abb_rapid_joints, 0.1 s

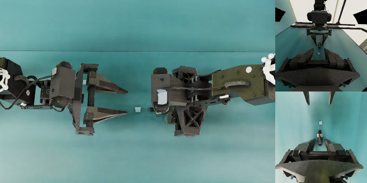R joints 0 9 40 3 16 -4, 2 -83 16, 0 41 -91, 100 1 1, 40. L joints 0 21 54 2 -63 -1, 3 25 81, -1 -98 -21, -100 1 0, 41. Camera -187 -6 799, 29 0 -96, 1 -100 1
T_ROB_R: MoveAbsJ [0.3,9.1,40.2,3.1,16.4,-4.3], vmax, fine, tool0;
T_ROB_R: g_MoveTo 39.6;
T_ROB_L: MoveAbsJ [0.0,20.6,54.0,1.8,-62.6,-1.0], vmax, fine, tool0;
T_ROB_L: g_MoveTo 41.3;

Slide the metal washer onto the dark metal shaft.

T_ROB_R: MoveAbsJ [0.3,7.8,40.3,2.9,17.6,-4.0], vmax, fine, tool0;
T_ROB_L: g_MoveTo 42.2;
